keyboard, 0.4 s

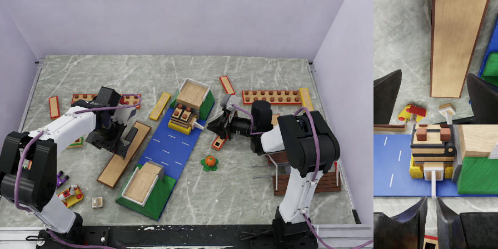R 109 915 560, -89 25 39, 41 1 91, 12. L -216 917 462, 11 97 20, 91 -2 -40, 86. Camera 974, 3 85 52, 100 -3 0

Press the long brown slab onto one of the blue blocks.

R> x1 L> d11 f9 s1 e2
